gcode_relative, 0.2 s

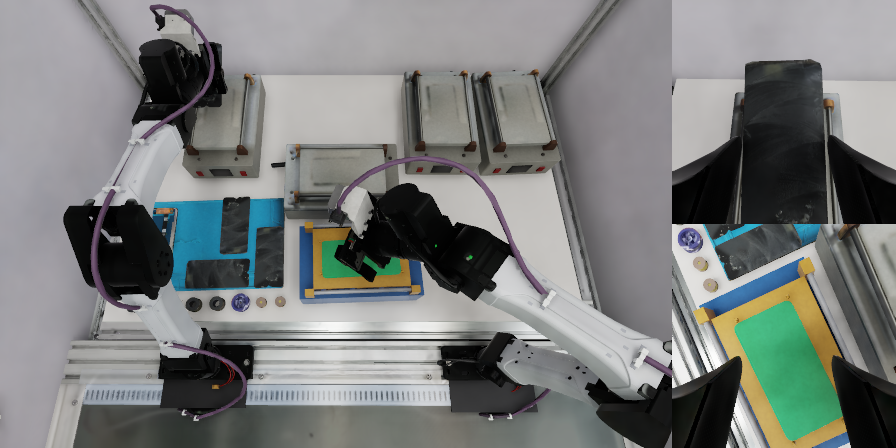R 213 -6 204, 29 70 -65, 93 -38 1, 73. L 603 317 217, 94 2 -34, 2 -100 0, 68. Camera 20 24 844, 34 0 -94, 0 -100 0

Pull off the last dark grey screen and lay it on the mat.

T1 G91 G1 X0.0 Y0.0 Z0.0 A0.0 B0.0 C0.0 S73.3
T2 G91 G1 X0.0 Y-0.6 Z0.0 A0.0 B0.0 C0.0 S61.7
